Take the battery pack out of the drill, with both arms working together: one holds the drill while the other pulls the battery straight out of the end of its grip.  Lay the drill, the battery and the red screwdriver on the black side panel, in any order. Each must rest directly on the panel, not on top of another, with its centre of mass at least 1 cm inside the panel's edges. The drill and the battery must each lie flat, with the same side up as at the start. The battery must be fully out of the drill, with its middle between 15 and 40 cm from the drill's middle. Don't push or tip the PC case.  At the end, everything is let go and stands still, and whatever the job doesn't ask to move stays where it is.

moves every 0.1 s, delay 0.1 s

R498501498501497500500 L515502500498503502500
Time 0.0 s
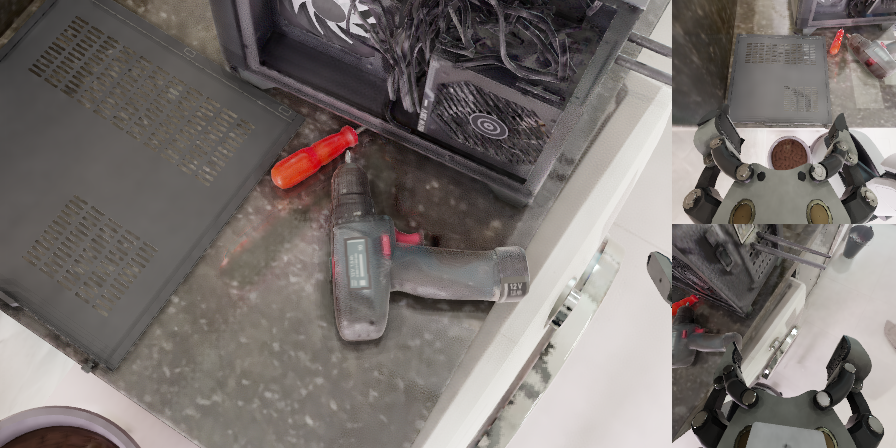C570 R580673307503557582600501496121e606685199 L407669314545557569585497447121e391677204

R495502497501494501500 L530505500496506505500
R494504495501493501500e510493485 L537505500496509506500e479477502
R498502497501496500500e514489488 L523503500498506504500e478475496
R500503496500496499494 L522507498496505504500
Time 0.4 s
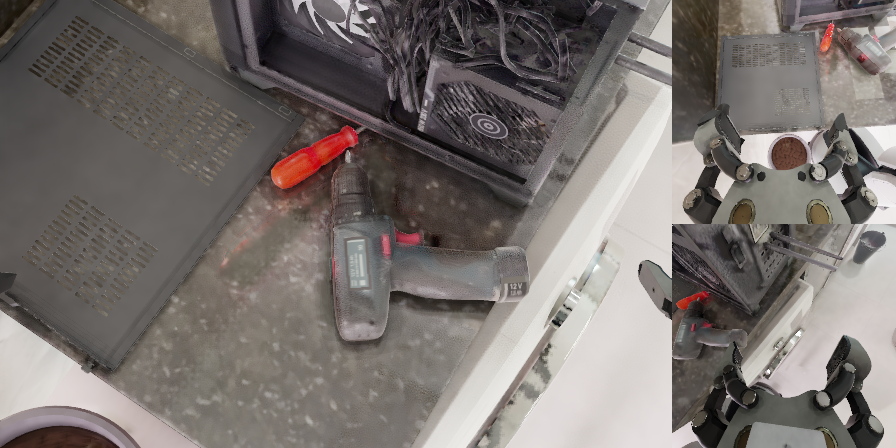C570 R578673306496555583600502504121e607684196 L418670314547561564581500441121e387672206

R496503496501494500494 L530507499495506505500
R495504496501493501500 L537506500496509506500e479471516
R497503497500496501500e506494491 L523503500498506504500e482473508
R499502497501496501500e507493491 L522506498496505504500
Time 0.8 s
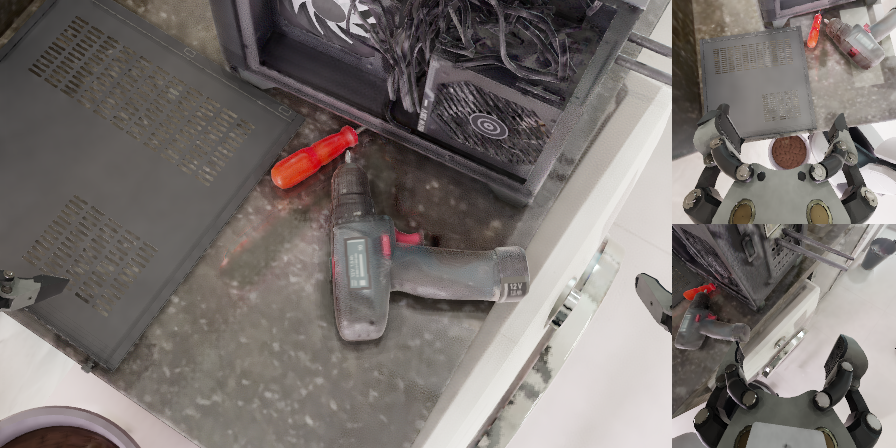C570 R576674305488554583599502512116e609683192 L429672315548567556576501434121e380663210

R497503496501494500500 L531506499495506505500
R496505495500493500500 L538505499496509506500
R498503497500496500500 L523503499498506504500
R499503498501497500494 L522504500497505503500
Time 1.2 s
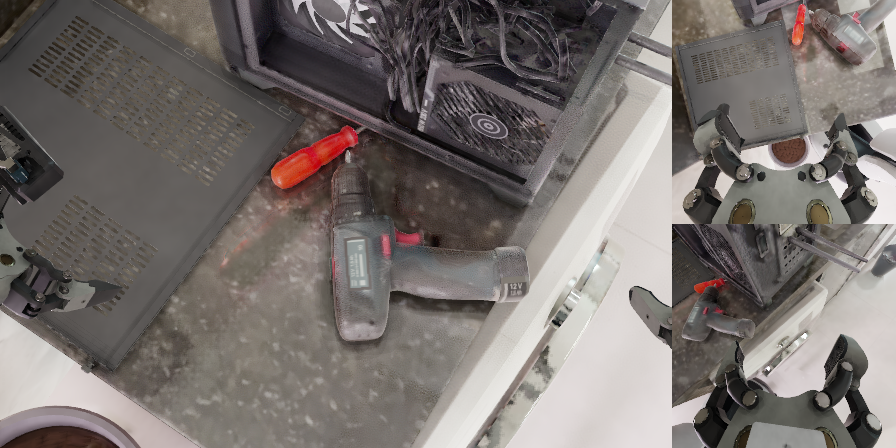C570 R574675304481553583598503521116e610681188 L441674315548573548570502428121e374651218

R496503497501494501494 L531505501496507504500e489452530
R495504496501493501500 L535506500496509506500e490424538
R499503498501496501500 L519505499497505505500
R498503497500496501500 L517506499497504506500
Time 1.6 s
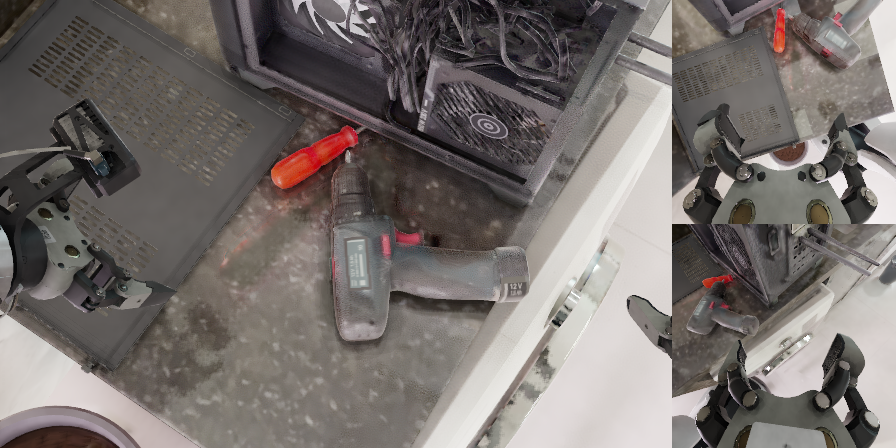C570 R573675302474551582596502529111e610681186 L453676315549577540563501422121e372631229

R496503496501494501500 L529506500496506505500
R495503496501493501500 L529509500495508509500
R498503497500496501500 L517509499497505507500
R498502498501496501494 L521507500498506504500
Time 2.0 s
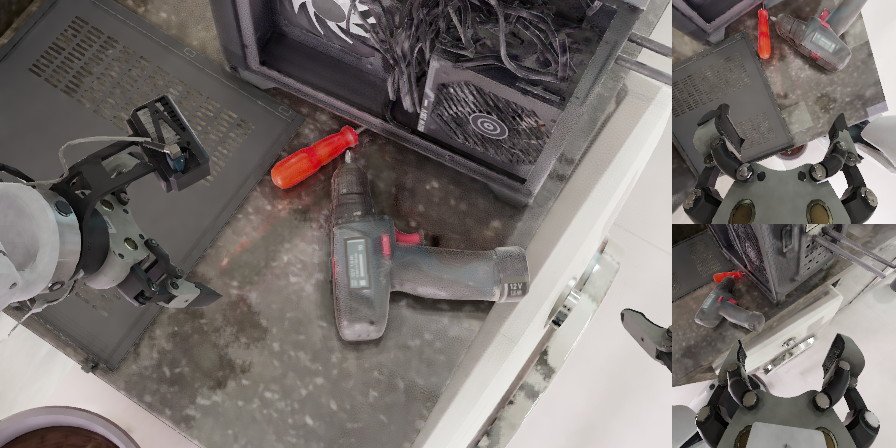C570 R571676301467550580593503537111e610681183 L464677315546583533556501417121e380600242

R496503497501494501494 L530507501497507504500
R496504496501494501500 L536508501497508505500
R498502498501496500500 L522506500498505503500
R498503497501496500500 L521506500499506502492
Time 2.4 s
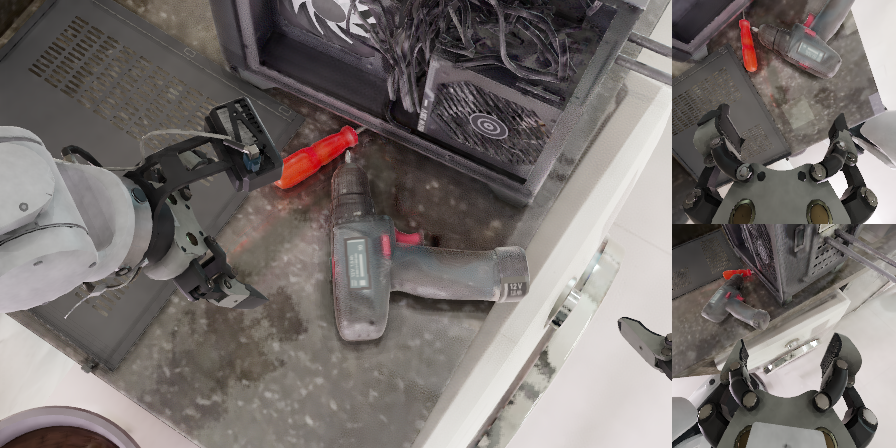C570 R569677300460548578590503544105e610681182 L475680315544586526549501413121e392591254

R496503496501494501500 L529507502499508503492
R495504496501493501500 L536509502499509503495
R498502498500496500500 L523506501499505502500
R498502498500496501494 L522507500499506502493
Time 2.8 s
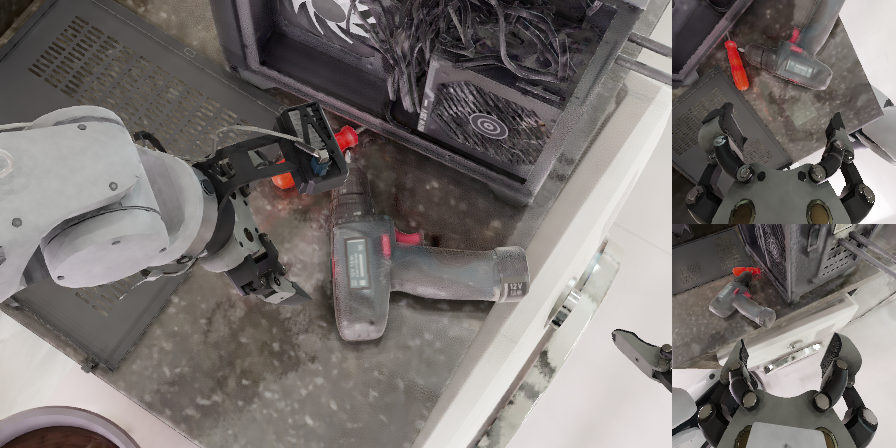C570 R567678298453546575586503551105e610681181 L486683316543588520540502408114e403589262

R496502496501494501495 L530508502499508502493
R496502496502493501500 L535509501499509502495
R495504496501492501500 L535509502500510503492
R495504496501492501500 L536509502500511503493
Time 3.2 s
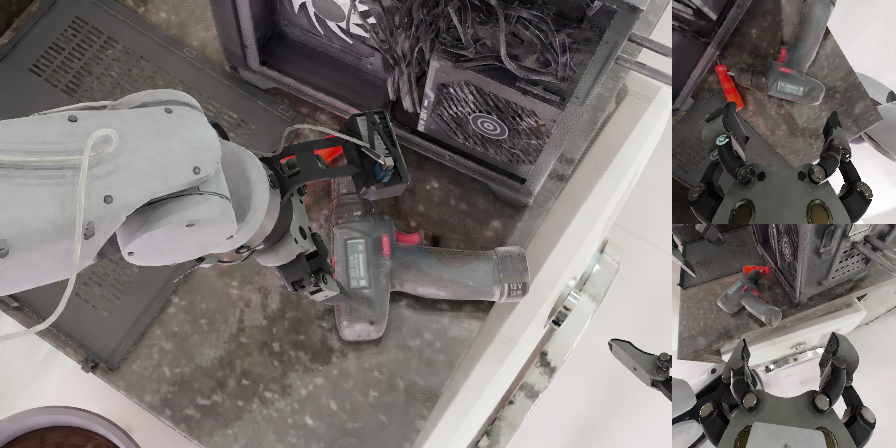C570 R565679297446544571580503559101e610681181 L498686317542589514529502404106e414589269

R496503497501494500500 L528508501499508503500e526509515
R494503496501492501494 L526508501499509503493
R492503495502490501494 L531508502499512503493
R493503495502490501493 L531509502499513503489
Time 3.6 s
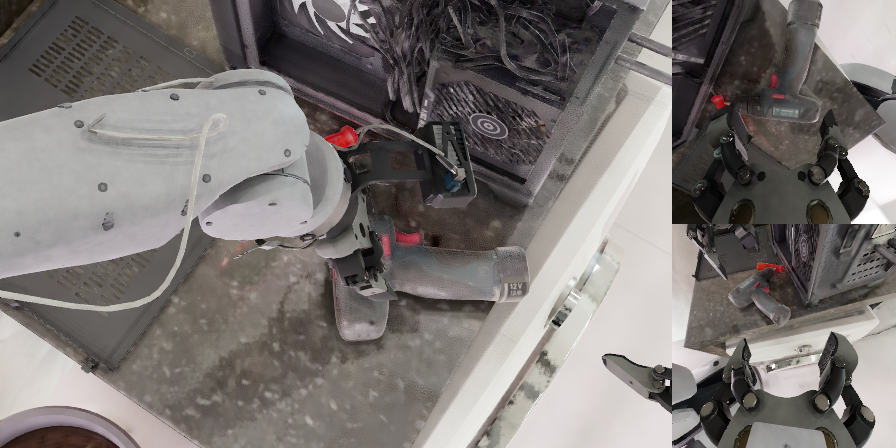C570 R563680295437542565573502569097e611680181 L510689317540591507515501401097e426592275

R493503495502489501500 L526509501500512503492
R497502498501494501500 L514506501500506502500
R497502498501494501500 L512505499500505501500
R494501496502491501500 L513506498500506500500
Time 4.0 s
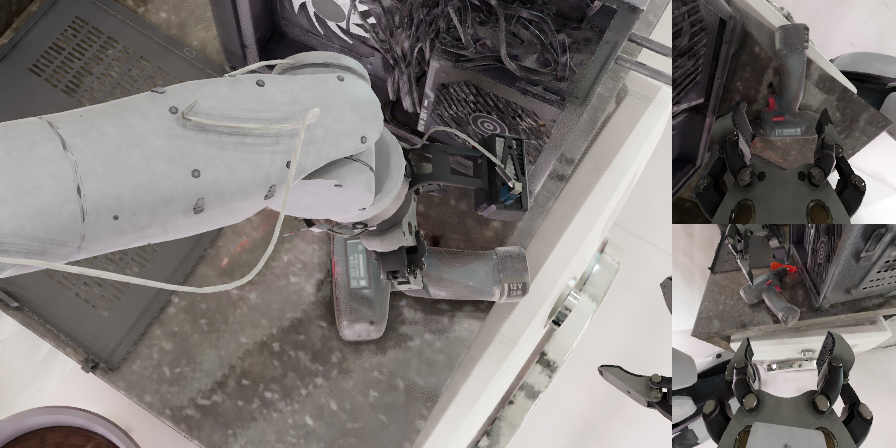C570 R560681293429540558563502577092e612679183 L519692317537593501501501400088e436595279

R497501498501494501500 L512506498500505500500
R497501499501495501494 L509505498500504499500
R496501498502493501494e508492505 L508505498500504499500
R497501498501494501500e510490505 L508505497499503499500
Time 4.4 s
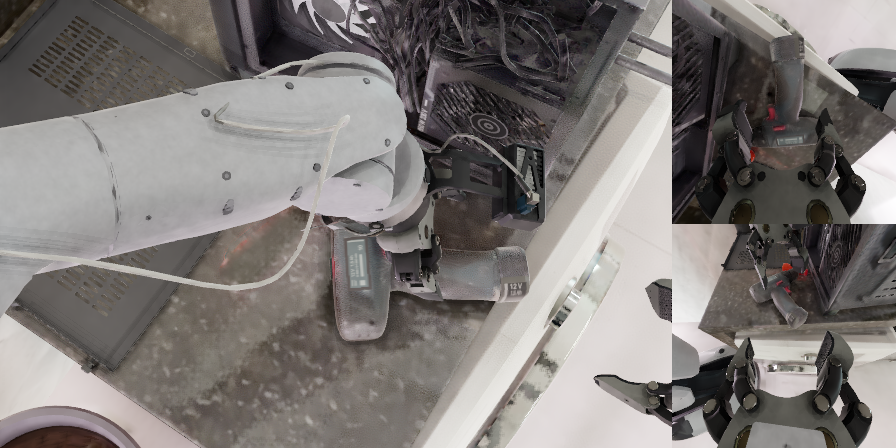C570 R559682291423537551555501583089e613678184 L523694317538593499494501400088e440597280

R500502499500496499500 L506504498500502499500
R499501499501496500500 L505503499500503499500
R498500498501495501500 L505503498500503499500
R497500498501495501500e507493505 L506503498500503499500
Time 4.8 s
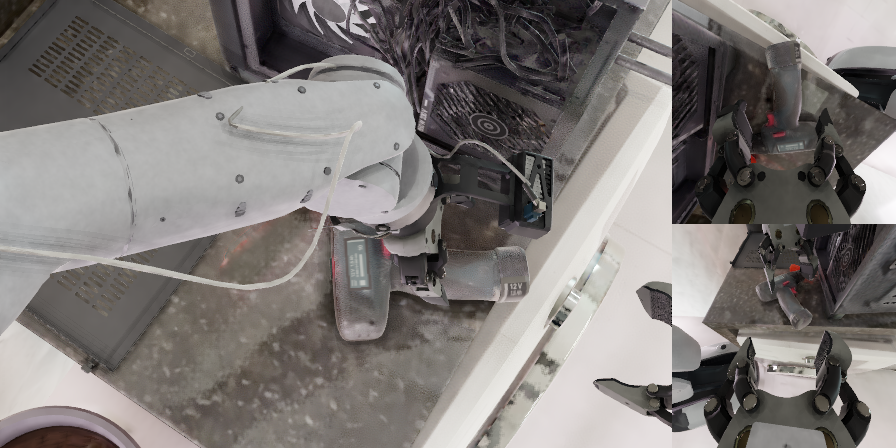C570 R558682291419537546549500587087e615676186 L526695316539592497490501400088e441599281

R497501499501495500500e508491506 L506503498500503499500
R499502499501496499500 L505502499
L502501499
hold
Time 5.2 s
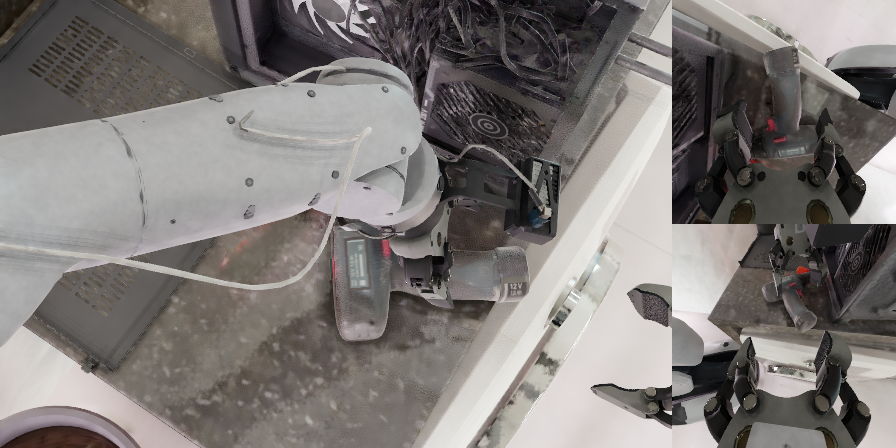C570 R557683290416536541544499590087e617674188 L527696316539592496488501401088e442600281

hold
hold
L501509499
L501519499
L500522499
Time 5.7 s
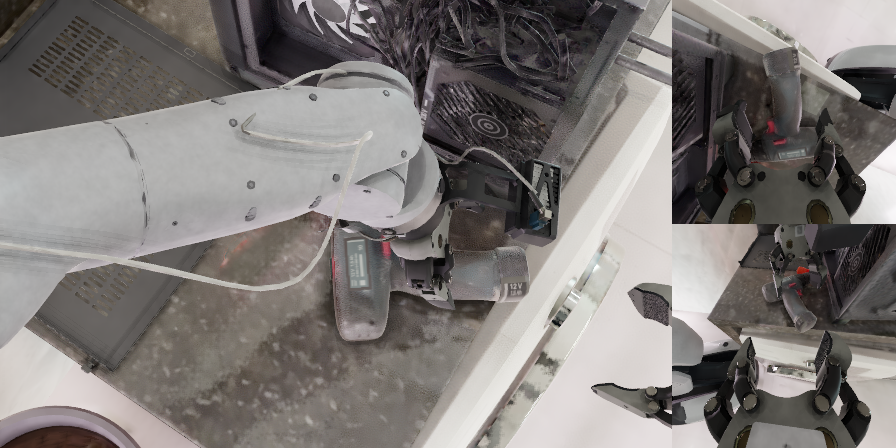C570 R557683290416536541544499590087e617674188 L528698315540592496487501401088e443601282

L499521500499499501500
L500512501
L499510500
L499511501
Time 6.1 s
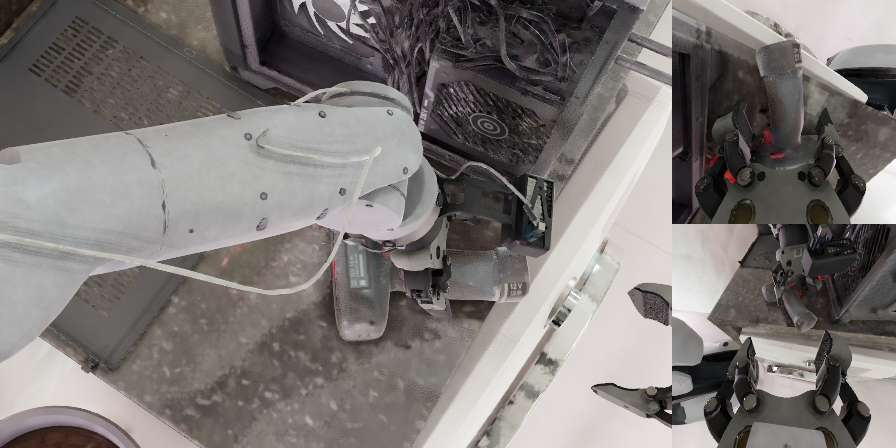C570 R557683290416536541544499590087e617674188 L528705315540592496488500401088e444605283

L498510500
L498508500
L498507501
L498508500
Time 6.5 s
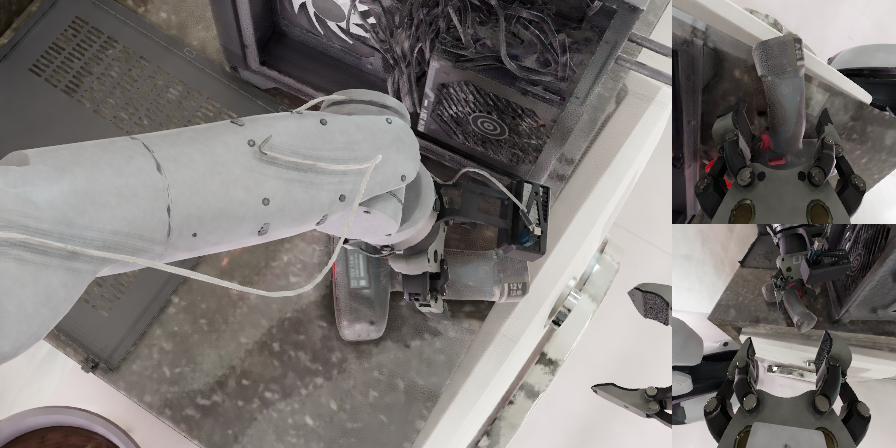C570 R557683290416536541544499590087e617674188 L528708315540592495488500401088e445607283

L499506500
L499506500
L499506501
L499506501
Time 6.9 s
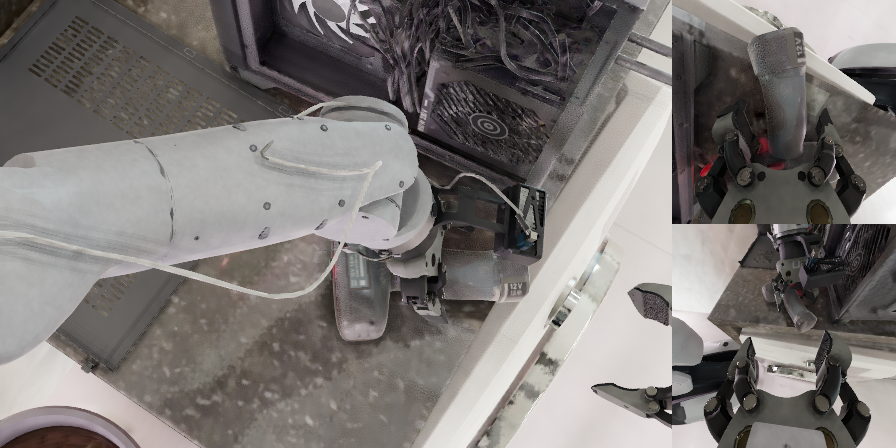C570 R557683290416536541544499590087e617674188 L527710315540592495488500401088e445608284

L499504501500500500460
L499503501500500500460
L499502501500500500460
L499501501501499500460
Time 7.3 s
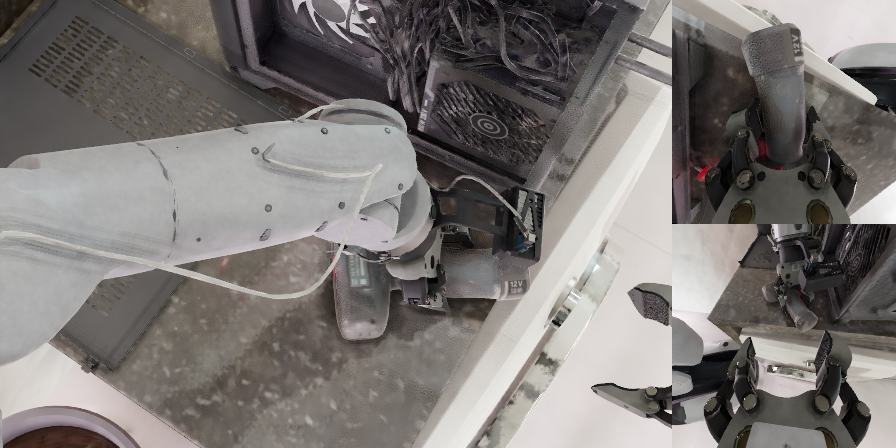C570 R557683290416536541544499590087e617674188 L527711315540592495488500401058e445609284

L498501501501499500460
L498501501500500501460
L499501501
L499501501
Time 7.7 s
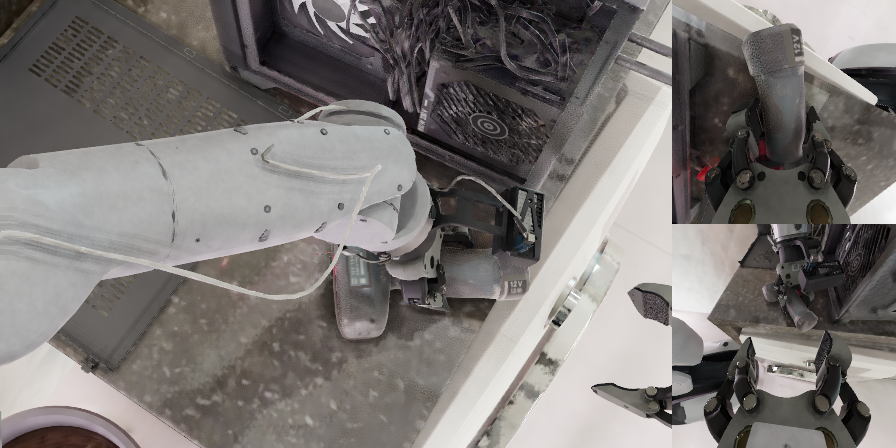C570 R557683290416536541544499590087e617674188 L527711315540592495488500401058e445609284

L499501501
hold
R497501501 L496490501
R494501502 L492478502
R482502507499499501500 L485471505
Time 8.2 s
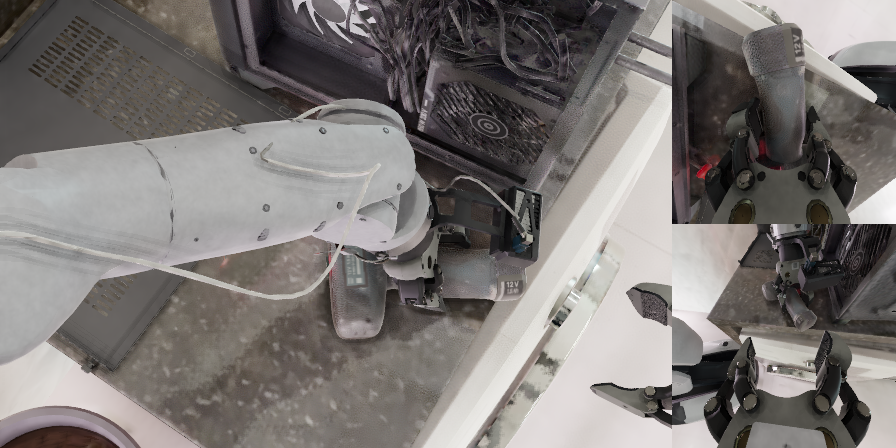C570 R556683290416536541544498590087e617674189 L525710315538592495488500401058e444607284

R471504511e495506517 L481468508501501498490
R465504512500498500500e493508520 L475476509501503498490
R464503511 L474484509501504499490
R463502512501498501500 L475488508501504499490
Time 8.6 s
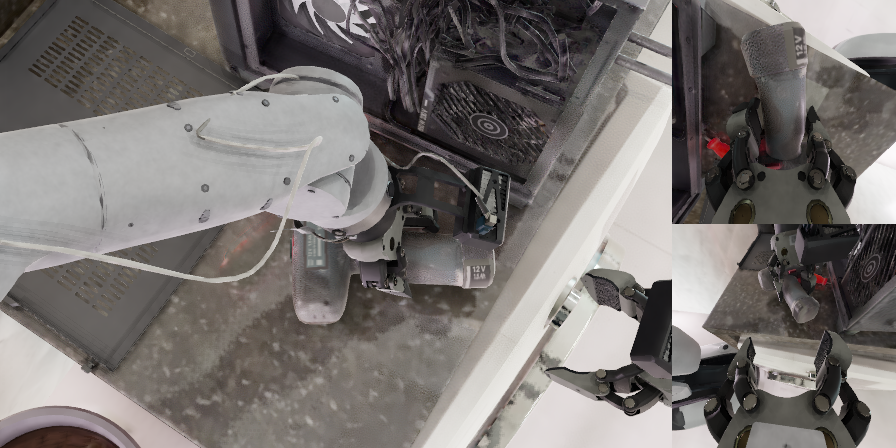C570 R546685295416537540543499590087e614677195 L516702316538592494485500401058e436602282

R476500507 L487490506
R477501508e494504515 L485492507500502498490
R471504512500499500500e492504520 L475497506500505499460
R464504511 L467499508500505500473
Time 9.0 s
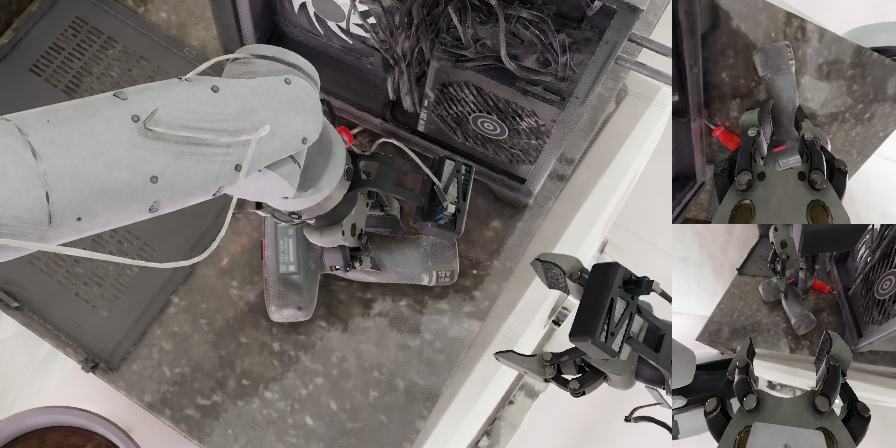C570 R535687298415536539541499591087e610681201 L507700319539592492480501402020e429601281

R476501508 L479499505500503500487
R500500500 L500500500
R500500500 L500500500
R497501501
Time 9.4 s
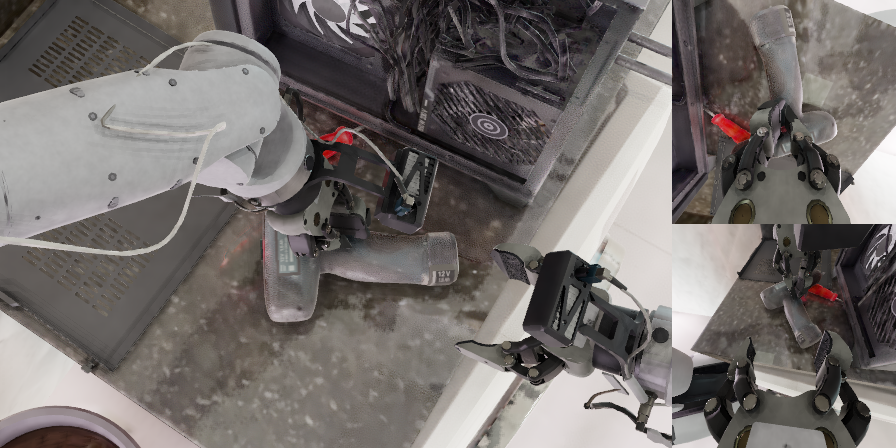C570 R528687301414535538540499592087e607683205 L501700320539592492476501403000e425601280

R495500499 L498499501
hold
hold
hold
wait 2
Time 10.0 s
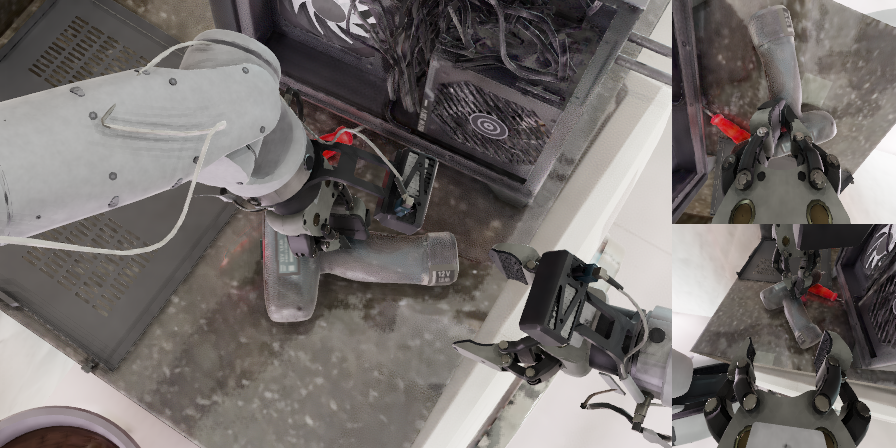C570 R528687300414535538540499592087e607683205 L501700320539592491476501403000e425601280

hold
R505499498 L504497498500499500520
R510499496 L509493496501499500520
R513499495 L513492495502499500537
R512500495 L513492495503498500524
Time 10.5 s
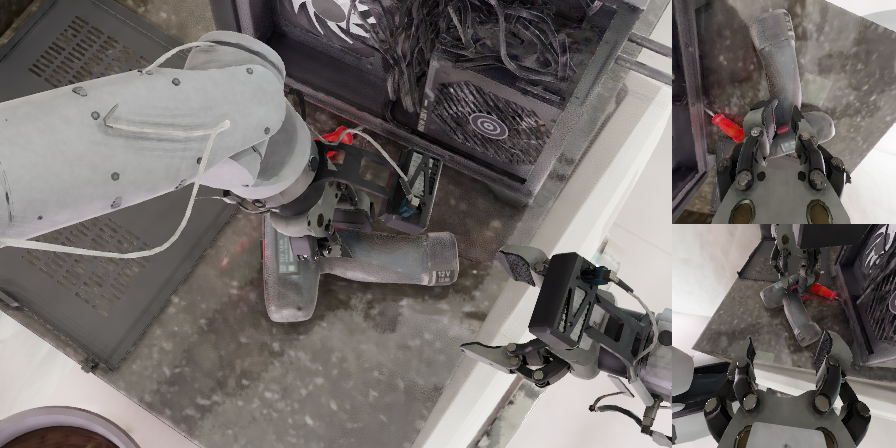C570 R530687300415535538540499592087e608682204 L502699320538592493478502403023e425600279

R507500497e511490496 L509495496502499499514
R506500497e512489497 L509496496503499499525
R506500496 L510497497504497500523
R506500497 L509496495504497500514
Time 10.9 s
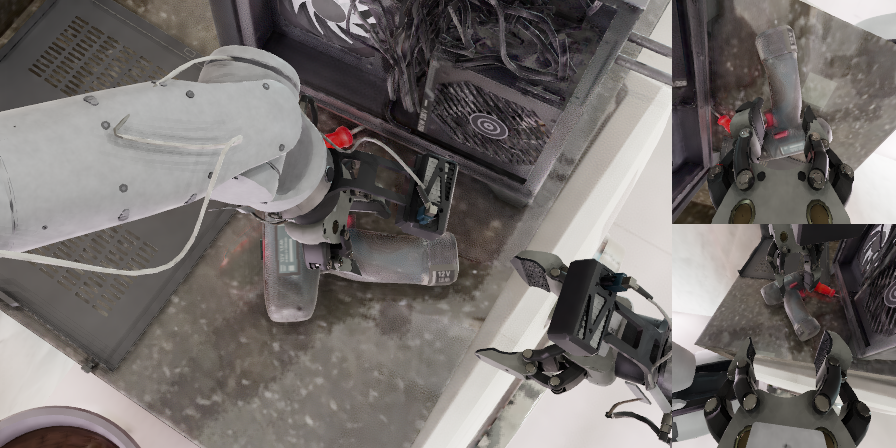C570 R533687298415535538540499591087e612679202 L505697319538592499481506402056e426598279

R503500498 L507497496
R503500498 L506497497502499500524
R504499498e508491498 L507497498503498500524
R505499498e509489498 L508497496504498500514
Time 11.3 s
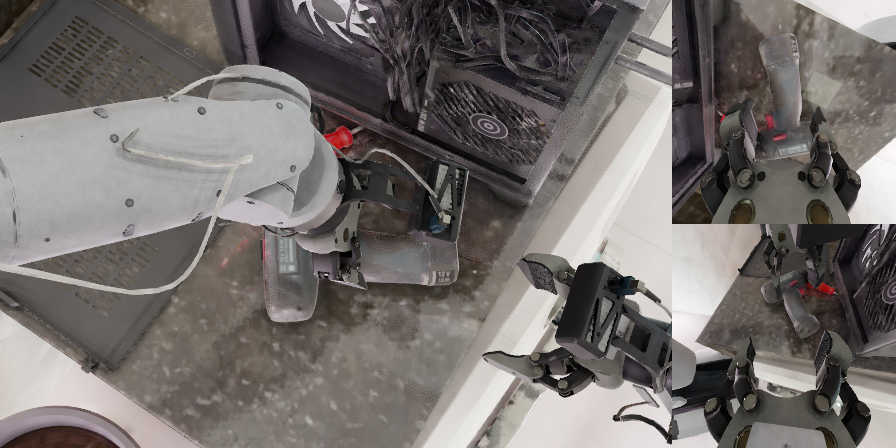C570 R534687298414535538540499592087e613678201 L507697319537593504484511402079e427596278

R505501498 L508498496504498500500
R502500499 L506498496
L504498497
L503498499
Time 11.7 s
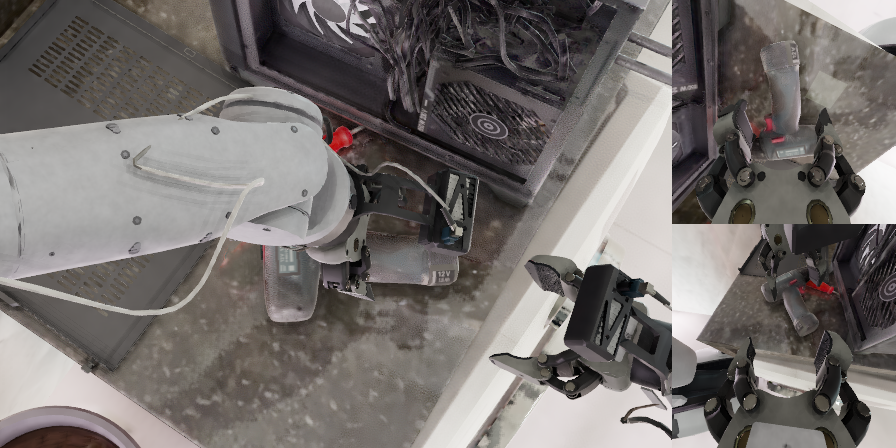C570 R536686297415536538540499591087e615676201 L509697318537593509487515402087e427595278

L503498499
L503498499
L502498499
hold
hold
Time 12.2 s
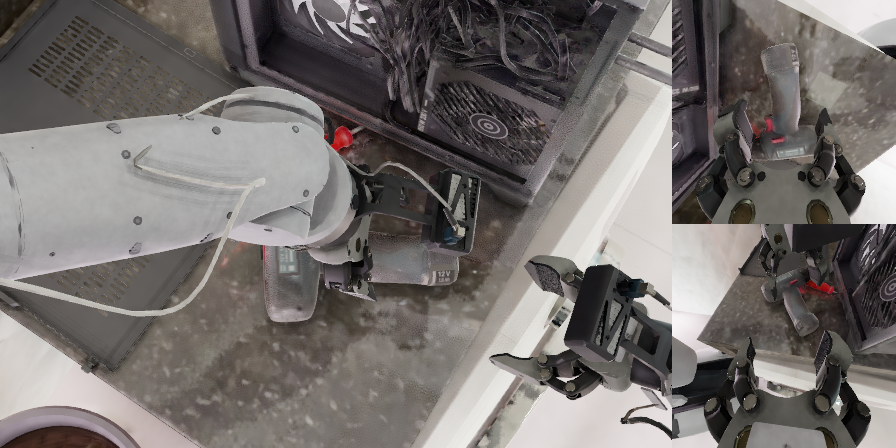C570 R536686297415535538540499591087e615676201 L509696318537592509487515402087e428595278

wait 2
L501510502
L502520504
L500517502
L498515502
L499515503
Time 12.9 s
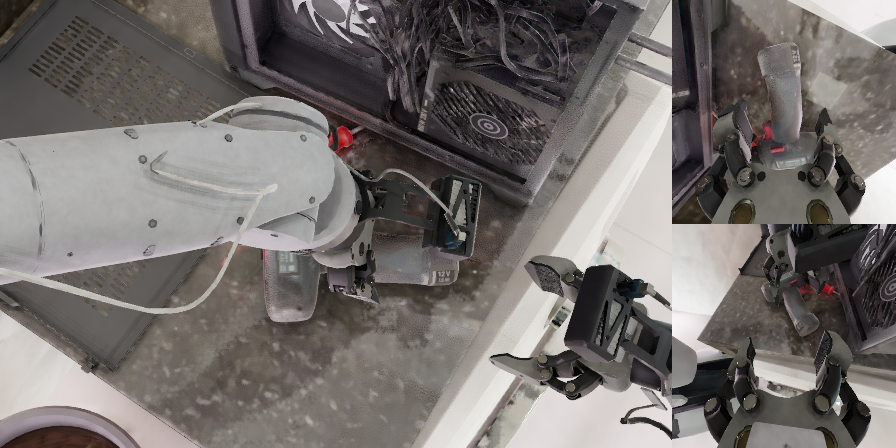C570 R535686297415535538540499592087e615675201 L510701319538592509486515402087e429598279

L498514502
L497512501
L497510502
L497510501
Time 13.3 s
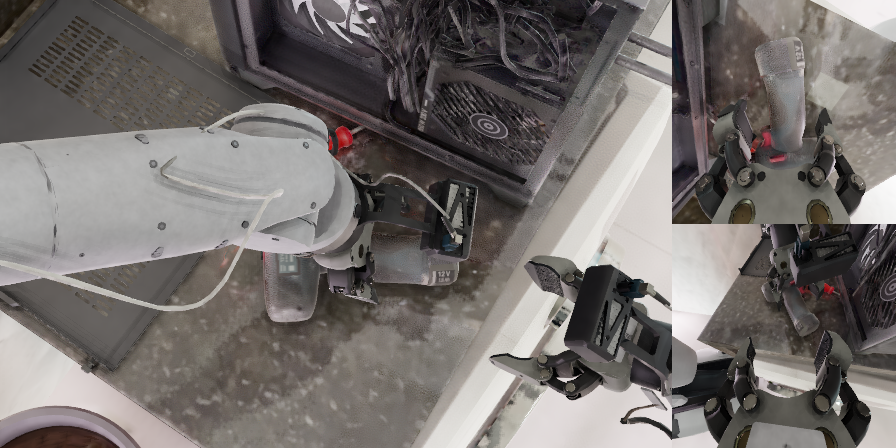C570 R535686297415535538540499592087e615675201 L510706319538592509486515402087e430600281

L498508502
L498507501
L498507501
L498507501
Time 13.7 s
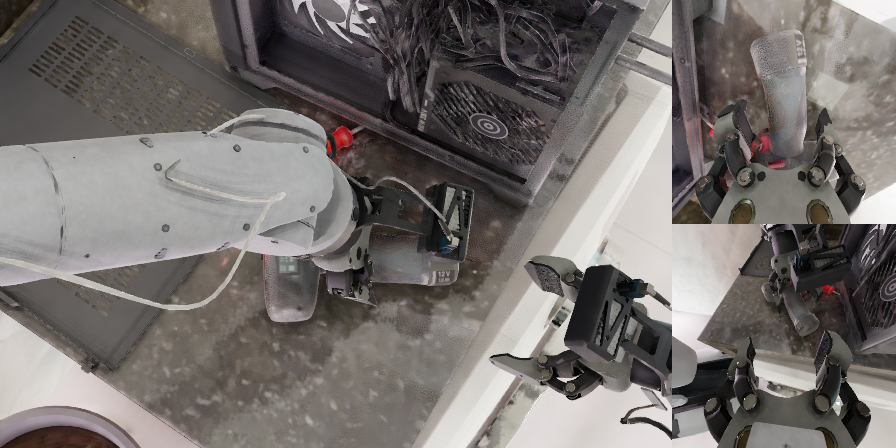C570 R535686297415535538540499592087e615675201 L510708320538592509487515402087e431602281

L497506501
L498505501499500501460
L498504501499500501460
L498503501500500500460
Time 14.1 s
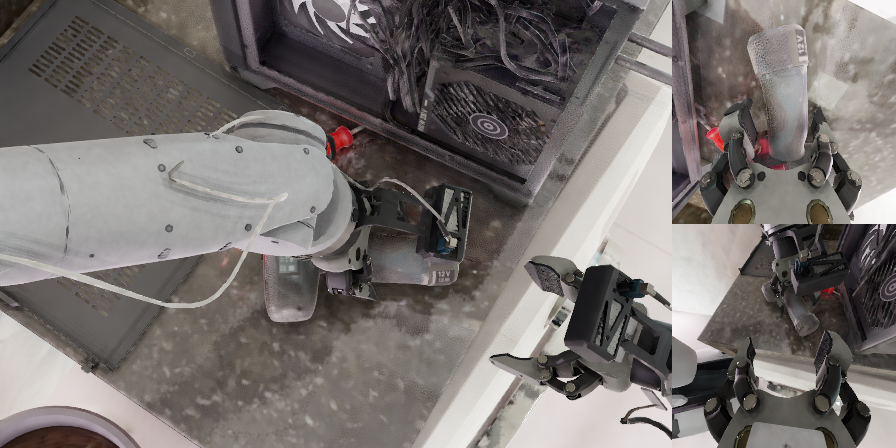C570 R535686297415535538540499592087e615675201 L510710320537592508486514402066e431603282

L498502501500499500460
L498502501500499500460
L498502501500500501460
L498502501
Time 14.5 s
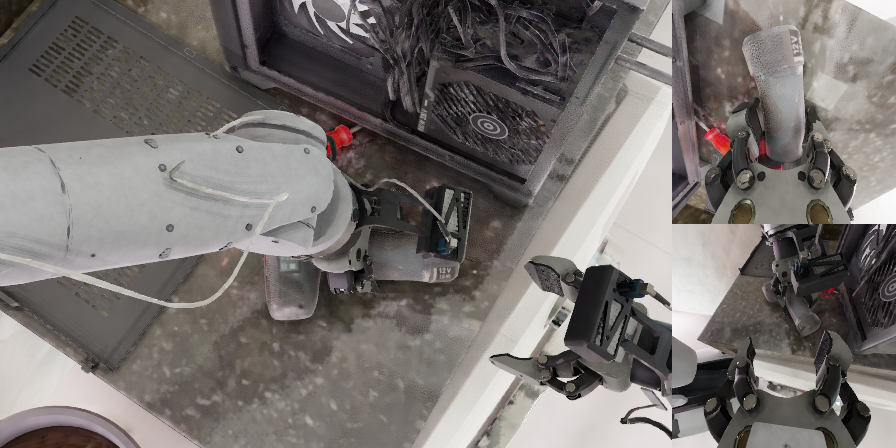C570 R535686297415535538540499592087e615675201 L510710320537592508486514402058e431603282

L498502501
L498502501
L498502501
L498497500
L498492500
L498485500496500499490
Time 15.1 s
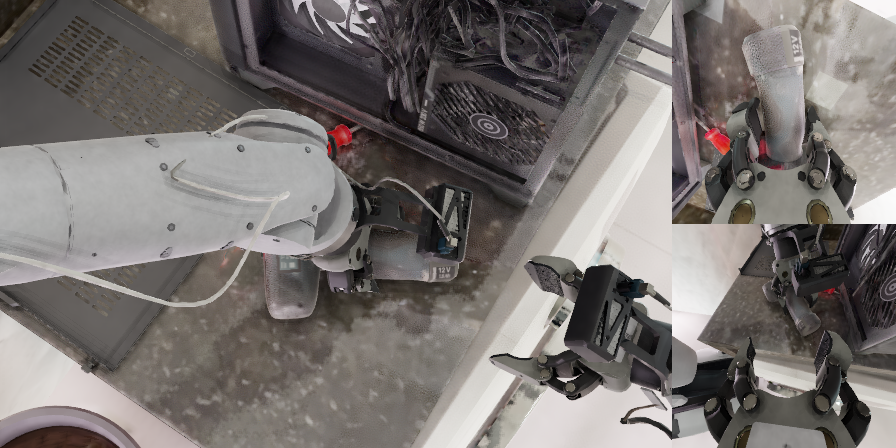C570 R535686297415535538540499592087e615675201 L509710320536593508486514402058e431603282

L501478502494499497490
L503474506493499497490
L504473505491500497490
L505481506495499497490
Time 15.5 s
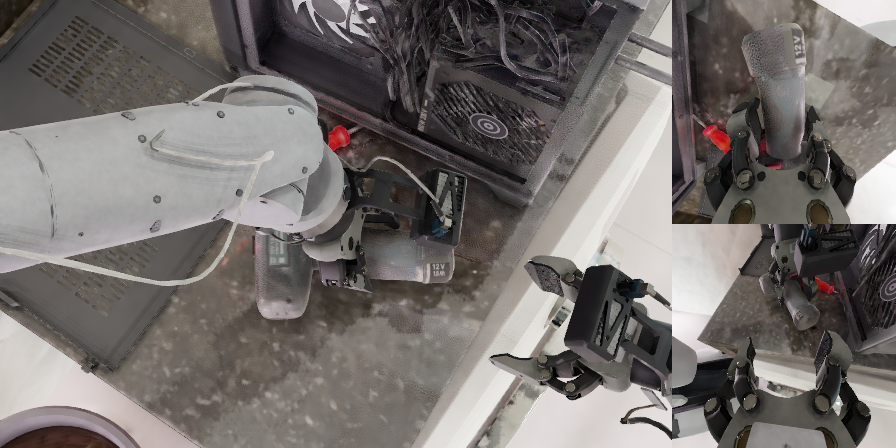C570 R535686297415535538540499592087e615675201 L508704318538593497486502401058e430601281

L505490506
L504494503
L504494502
L504494502
L504494502
L503495502
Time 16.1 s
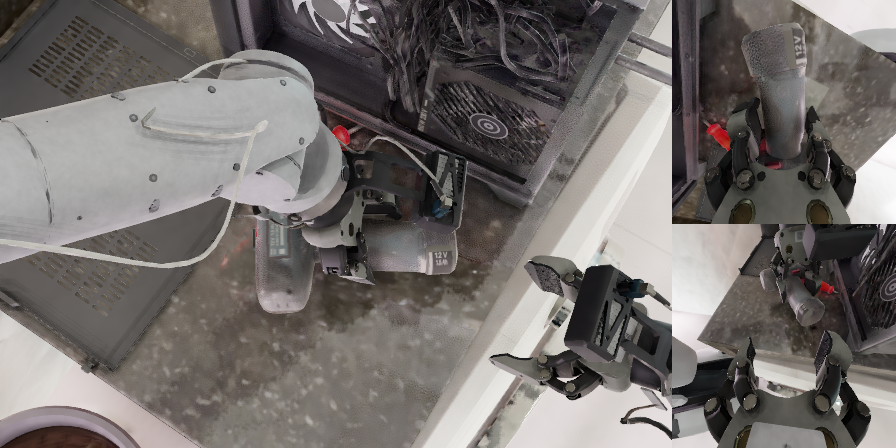C570 R535686297415535538540499592087e615675201 L508701319539592494487499401058e430601281

L502497501
L501498501
L501498501
hold
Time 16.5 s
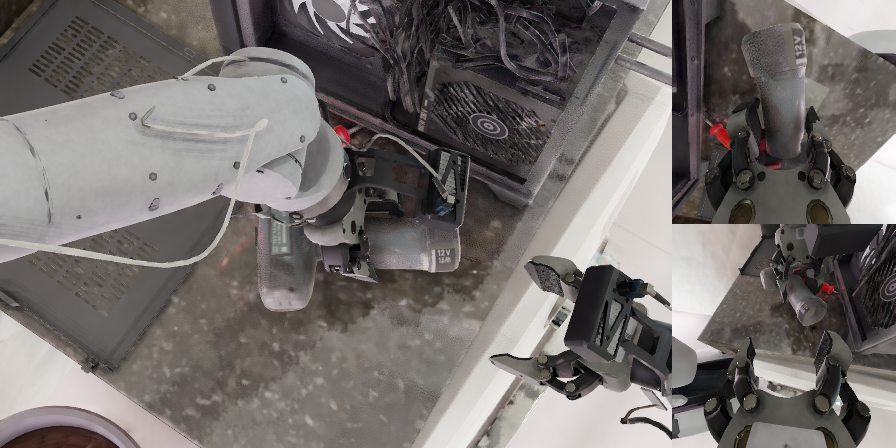C570 R535686297415535538540499592087e615676201 L509701320539592495487500401058e430601281

hold
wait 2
R487502505 L492498501500501500490
R473504511500499500500 L484496503
R464504513 L479496505501501501490
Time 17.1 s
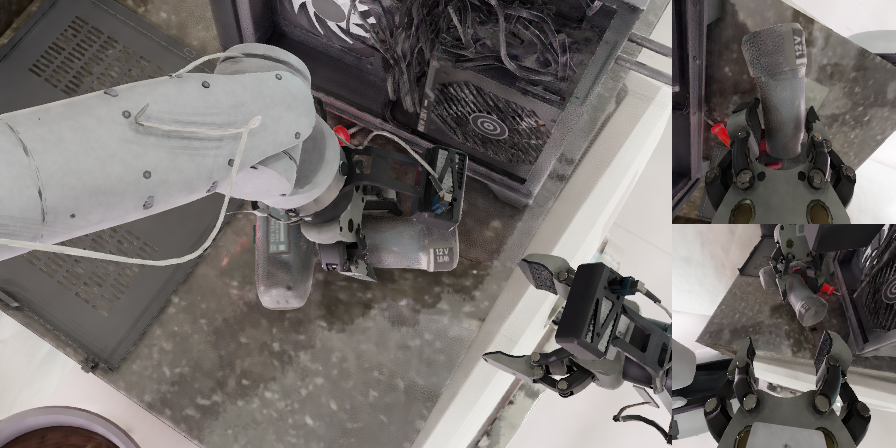C570 R532687298415536538540499592087e614677203 L507699320540591494486500401058e429601280

R477501509 L486498503
R477501509500498500500 L484499502500503501490
R472505513e486506522 L478500503500505500490
R464504514500498501500 L471500507500504500490
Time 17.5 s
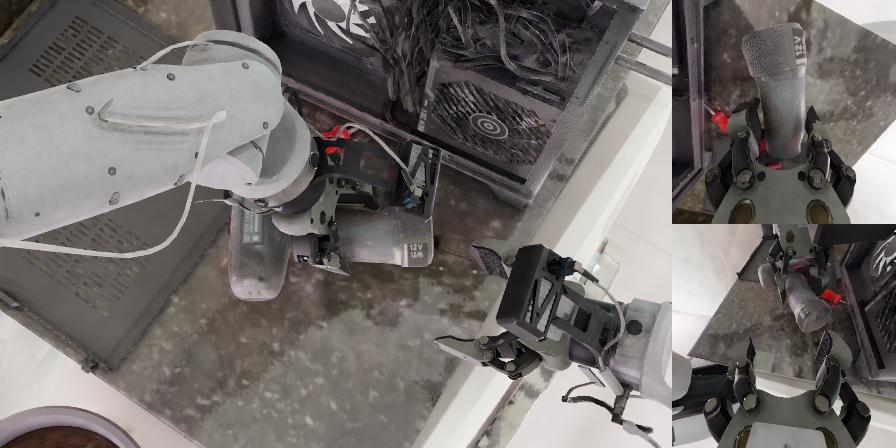C570 R522689302414536536539499592087e608681210 L501698321539592493482500402058e424600279

R478502508 L482500505
R478501509 L480502504500503501490
R472504513501500499500 L473502504500507501490
R466504512500498500500 L468503508501506501490
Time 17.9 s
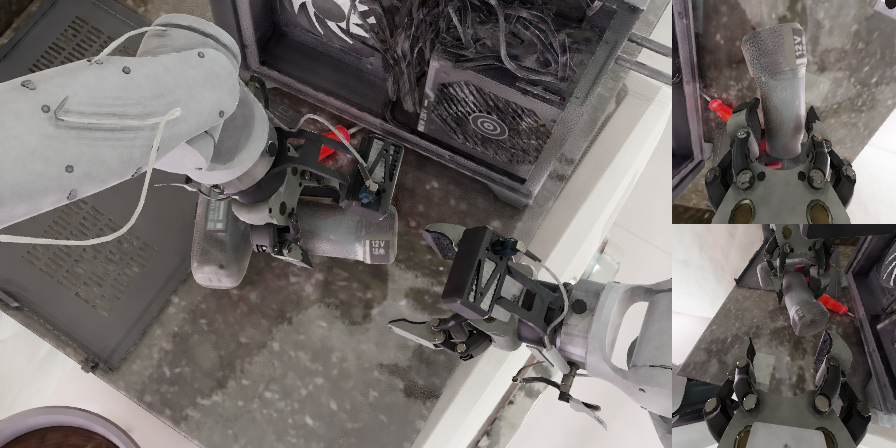C570 R511690307413536535537499593087e601683217 L492697322539592490476500403058e419601278

R466503512 L469502507500507500490
R466504514500498500500 L468502505499509500490
R474502510 L475502506500506500490
R476501510 L475503506500506500490
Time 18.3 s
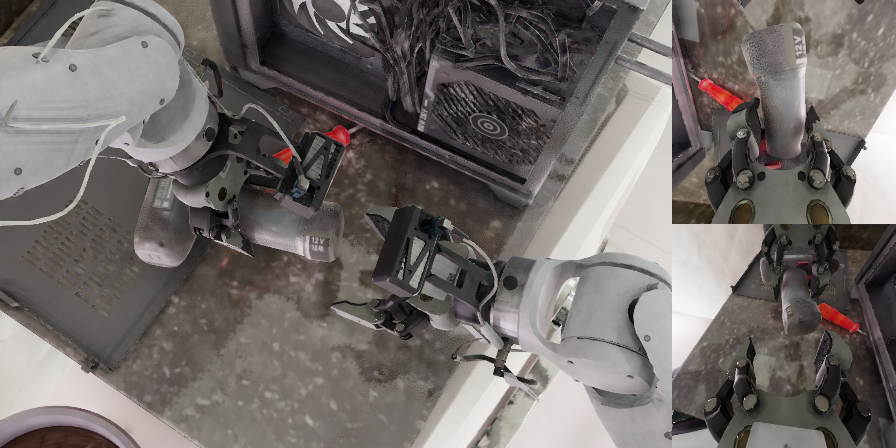C570 R499692311413536533535499594087e592686225 L480698325538592486465500406058e414603277

R473503511500499500500 L471502505500509501490
R470503510 L466503507501509503490
R474502509500498500500 L470503507501507502490
R484500505 L483502504500503501490
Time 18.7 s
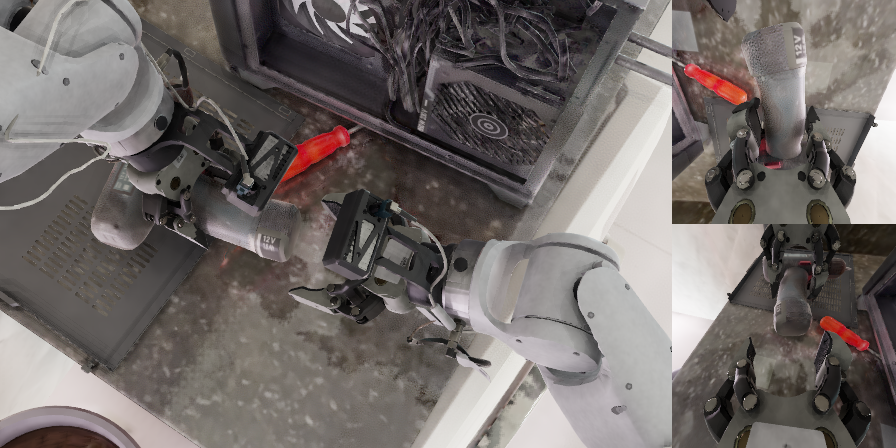C570 R488694315412536531533499594087e585686230 L469698326536592482453501412058e417599276

R487500504 L485504503e507495501
R486502504 L485504501500501501490e509493501
R488501503 L485503502
R490500503 L487502503
